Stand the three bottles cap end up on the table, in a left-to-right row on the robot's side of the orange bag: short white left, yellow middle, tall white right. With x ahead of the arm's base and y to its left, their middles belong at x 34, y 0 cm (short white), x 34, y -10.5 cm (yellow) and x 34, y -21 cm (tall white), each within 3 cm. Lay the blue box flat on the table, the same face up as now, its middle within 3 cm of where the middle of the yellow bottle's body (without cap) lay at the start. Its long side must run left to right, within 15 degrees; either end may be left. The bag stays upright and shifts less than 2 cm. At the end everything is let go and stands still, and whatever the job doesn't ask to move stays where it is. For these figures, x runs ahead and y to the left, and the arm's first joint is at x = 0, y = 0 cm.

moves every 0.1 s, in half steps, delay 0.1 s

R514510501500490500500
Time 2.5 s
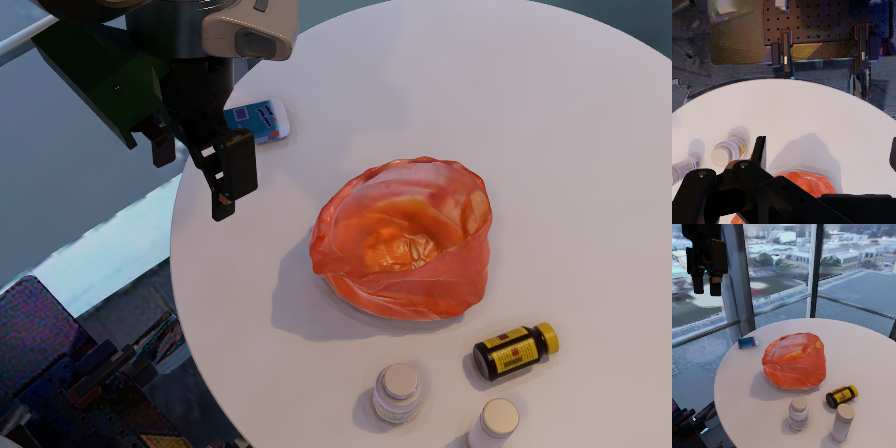C561 R467658347491596472433515572089e391587281

R528518500500480500500
R552534501500464500500
R572546499500452500500
R582554501500446500500
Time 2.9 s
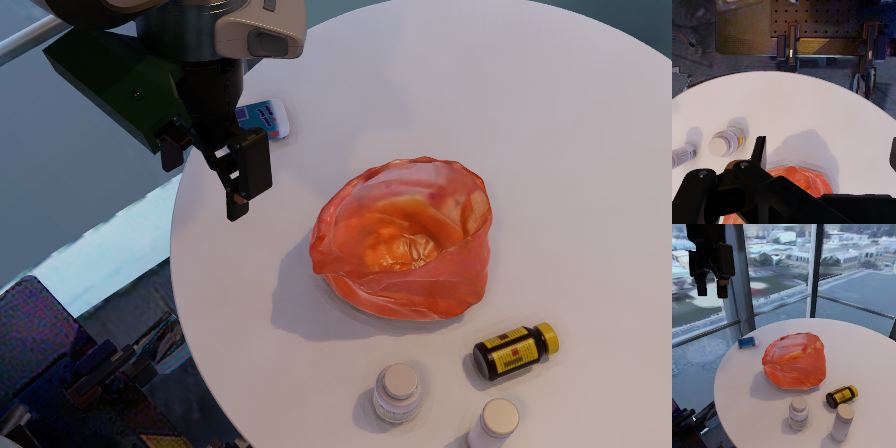C561 R471661348494596472425514565089e393586282

R588556500502442500500
R588556500502442500500
R588554498502442500500
R586554497504444500500
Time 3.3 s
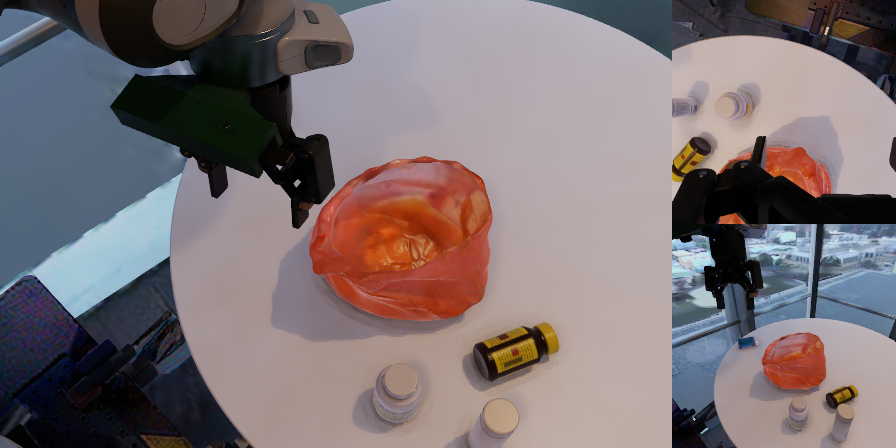C561 R485670348502596472409514539089e398585285

R586554497504444502500
R586554497504444502500
R586552497504444502500
R586552499506446502500
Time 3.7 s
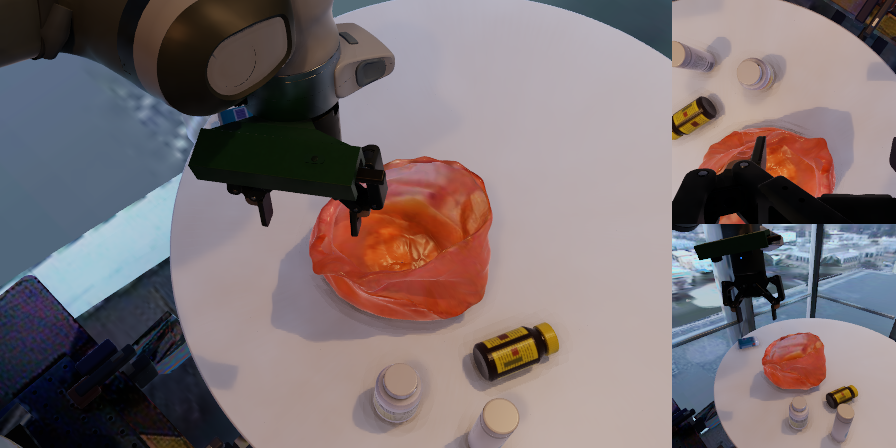C561 R496677348508597476402512517089e402585287

R586554499506446504500
R586554499506446504500
R586554497504444506500
R586554497504444506500
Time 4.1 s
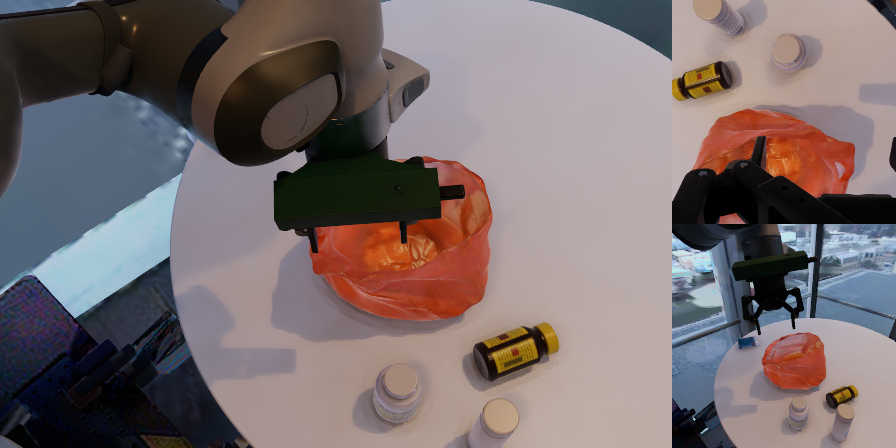C561 R510687347511598483401509487089e410585291

R588554498506444508500
R588552502507444510500
R591552506507444512500
R593550506507444512500
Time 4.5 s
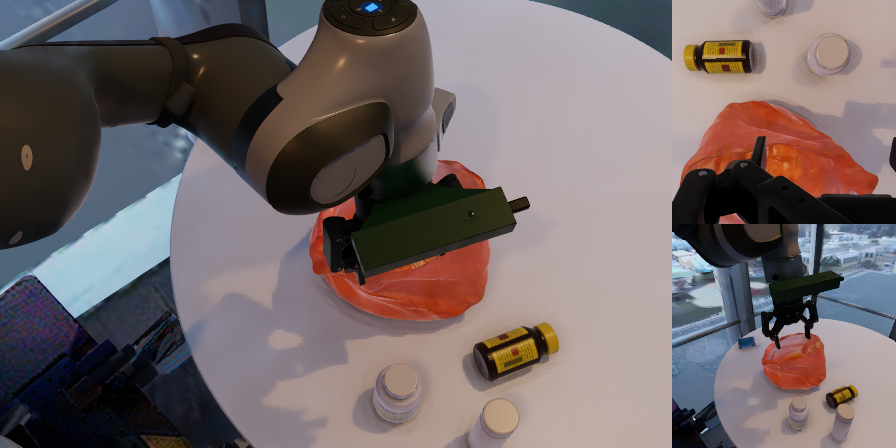C561 R521695346511599489409506460089e418586296

R593552506507444512500
R592550504505444512500
R592550504505444514500
R590550504503442514500
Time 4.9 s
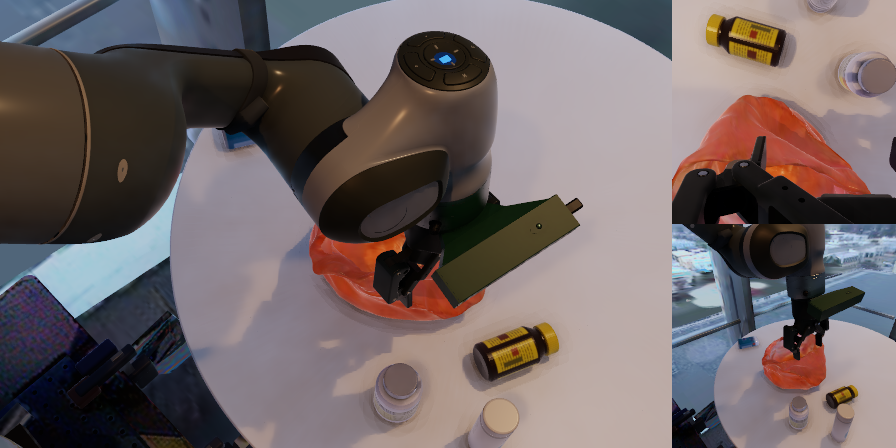C561 R530702345507600493421502439089e426588302

R588550504503442514500
R584550503501442514500
R578548503501444514500
R572546503499444516500
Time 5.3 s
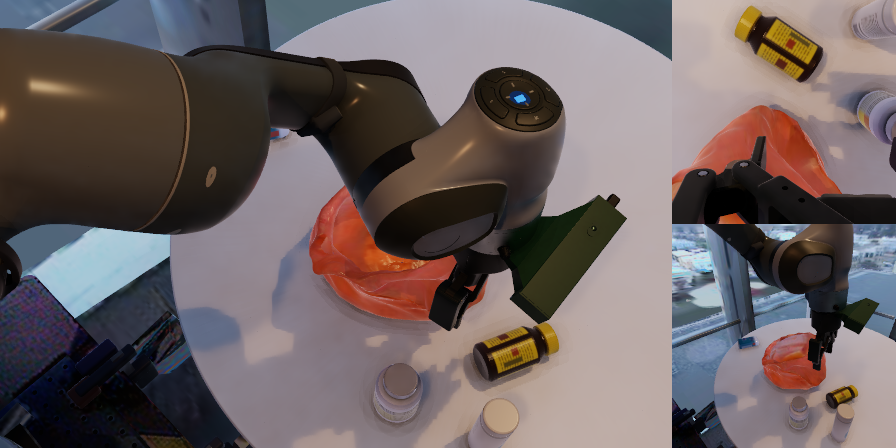C561 R540710344503600495442498419089e437593309

R568546504499444518500
R564544504497444518500
R564544504497444518500
R560546504497444518500
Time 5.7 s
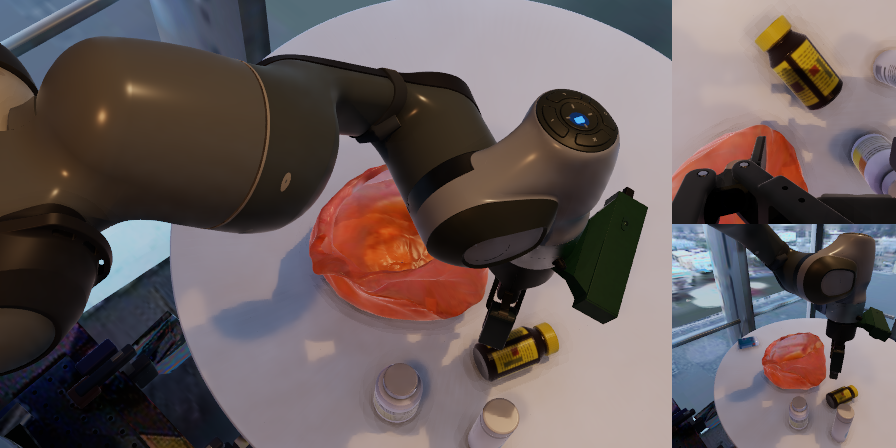C561 R548717343497600493468492406089e447600313

R558546504495444518500
R554546501495444516500
R550542499493446514500e568562496
R542530497495458510500e557548486
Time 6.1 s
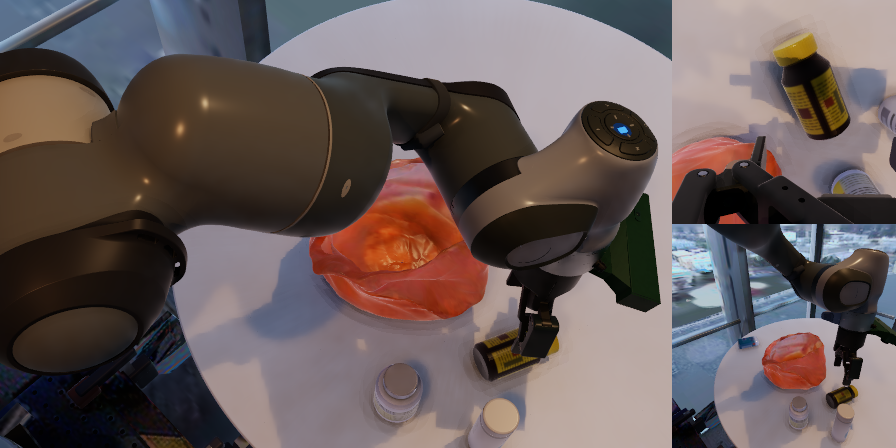C561 R556725342492599488499488401089e457608316

R536524496495464510500
R532518492495468508500
R528516494495470508500
R522512497496476506500
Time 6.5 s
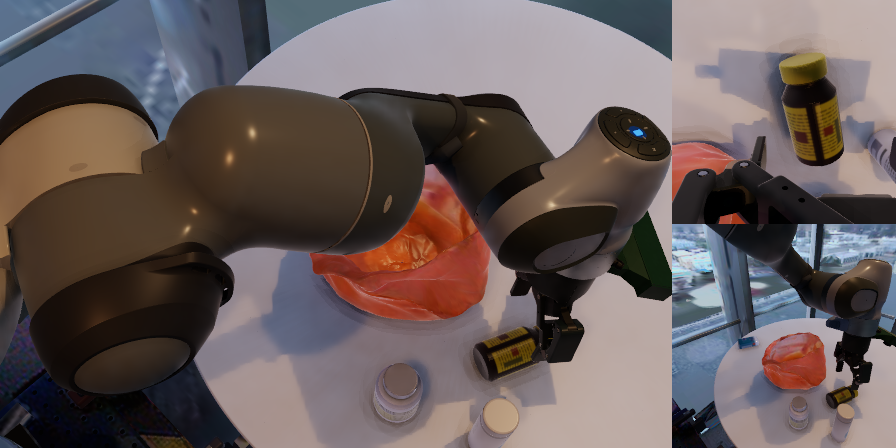C561 R559729341492598483516485403089e463613314

R520512497496480506500
R520512493496480506500
R518512493496478506500e537532456
R518514495496478506500
